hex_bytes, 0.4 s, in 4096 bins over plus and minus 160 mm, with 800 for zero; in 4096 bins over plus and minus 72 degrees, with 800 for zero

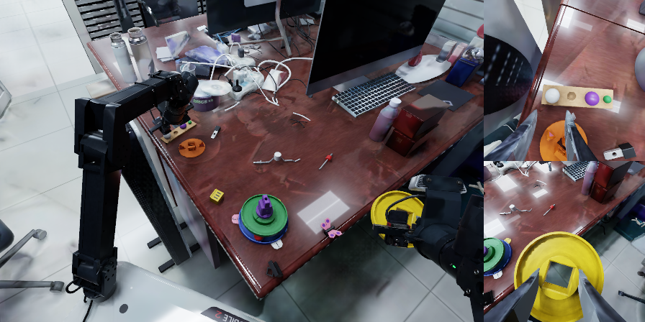R 314 445 239, 9 65 76, 99 0 -13, 48. L -240 586 655, -37 87 33, 66 0 75, 37. Camera 654, 0 75 66, 100 0 0

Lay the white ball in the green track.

7FA7FC8038017FD801F507F2807925800800800918
